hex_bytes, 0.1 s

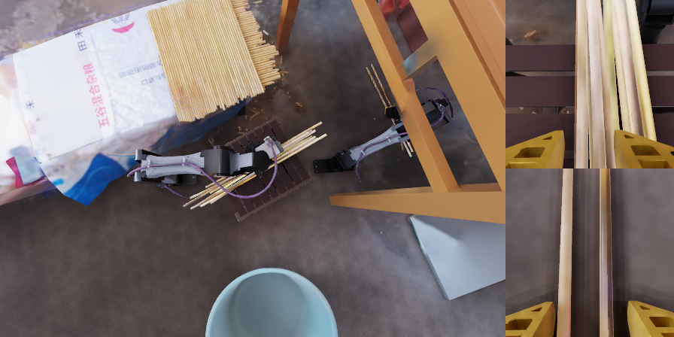R 736 1015 462, -23 76 60, 93 0 36, 43. L 62 727 152, 63 69 36, 50 1 -87, 27. Camera 1028, 0 99 13, 100 0 0

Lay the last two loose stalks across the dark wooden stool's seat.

800800800800800800FFF803805803800800800B54
